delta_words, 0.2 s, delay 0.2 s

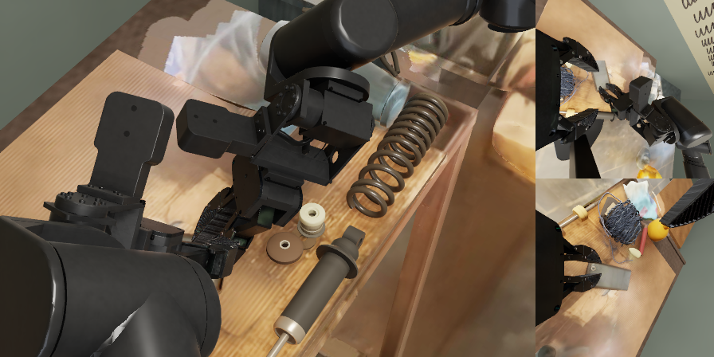R -71 819 558, -53 85 -7, -13 0 99, 24. L -88 684 481, 23 75 63, 94 0 -33, 85. Camera 885, 0 78 63, 100 0 0

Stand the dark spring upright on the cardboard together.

R left 1 up 16 away 1 tipaway 0 open 2 L right 0 open 1
